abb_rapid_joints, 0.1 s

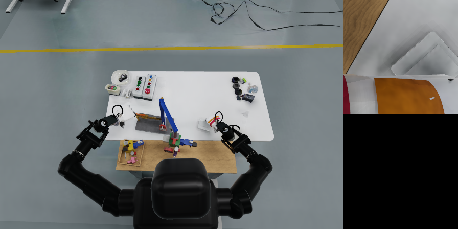R joints 46 -32 25 72 -124 20 -3, 480 -249 43, -15 19 -97, 85 53 -3, 90, tips -72 90 180, -77 202 195, -69 120 144, -87 119 134, -108 124 126. L joints -68 57 -9 -80 124 -10 -23, 460 294 162, -12 4 -99, 81 -57 -13, 90, tips -2 117 175, -3 226 176, 17 144 132, 32 153 122, 53 161 116. Camera -15 8 1237, 44 1 -90, 1 -100 -1
T_ROB_R: MoveAbsJ [45.6,-32.4,25.4,71.6,-124.2,19.8,-3.3], vmax, fine, tool0;
T_ROB_R: g_MoveTo 89.6;
T_ROB_R: Set_thumb [-72.3,89.7,180.4];
T_ROB_R: Set_index [-76.5,201.5,195.0];
T_ROB_R: Set_middle [-69.1,119.8,144.5];
T_ROB_R: Set_ring [-87.0,119.3,134.0];
T_ROB_R: Set_little [-107.9,124.2,126.5];
T_ROB_L: MoveAbsJ [-68.2,56.7,-9.2,-80.0,124.2,-10.4,-23.4], vmax, fine, tool0;
T_ROB_L: g_MoveTo 89.6;
T_ROB_L: Set_thumb [-1.5,117.1,175.0];
T_ROB_L: Set_index [-3.5,225.7,176.2];
T_ROB_L: Set_middle [16.6,143.6,131.7];
T_ROB_L: Set_ring [32.3,152.7,122.3];
T_ROB_L: Set_little [53.2,161.3,116.1];

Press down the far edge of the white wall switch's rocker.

T_ROB_R: MoveAbsJ [45.4,-32.2,25.3,71.4,-124.3,19.7,-3.3], vmax, fine, tool0;
T_ROB_R: g_MoveTo 93.8;
T_ROB_R: Set_thumb [-72.3,89.8,180.5];
T_ROB_R: Set_index [-76.6,201.4,195.1];
T_ROB_L: g_MoveTo 93.9;
T_ROB_L: Set_thumb [-1.5,117.6,175.0];
T_ROB_L: Set_index [-3.2,225.0,176.6];
